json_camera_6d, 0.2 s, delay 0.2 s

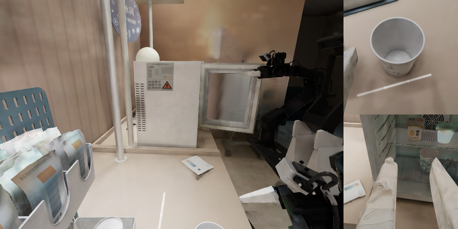R 384 -212 846, -100 10 -3, -5 -28 96, 27. L 148 200 303, -85 32 41, 34 -27 90, 98. Camera 428, 0 -96 -28
{"right": {"position": [0.384, -0.212, 0.846], "rotation": [-0.084, -0.955, -0.284, -0.052, -0.281, 0.958], "gripper": 0.027}, "left": {"position": [0.148, 0.200, 0.303], "rotation": [-0.402, -0.908, -0.116, 0.338, -0.265, 0.903], "gripper": 0.098}}

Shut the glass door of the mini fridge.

{"right": {"position": [0.503, -0.203, 0.848], "rotation": [-0.014, -0.960, -0.281, -0.178, -0.274, 0.945], "gripper": 0.006}, "left": {"position": [0.148, 0.200, 0.303], "rotation": [-0.403, -0.908, -0.117, 0.338, -0.266, 0.903], "gripper": 0.098}}
